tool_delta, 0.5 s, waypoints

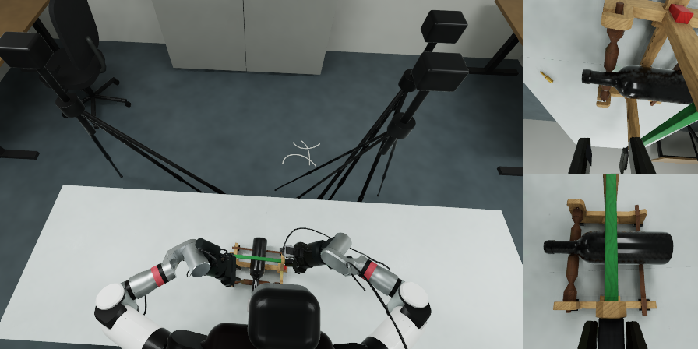R 127 1204 272, -69 72 7, 10 0 100, 23. L -87 1180 218, 34 94 -2, -6 5 100, 28. Camera 1395, 1 87 50, 100 -1 0

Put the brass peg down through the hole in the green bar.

R500500500499500501477 L421385559496532484499
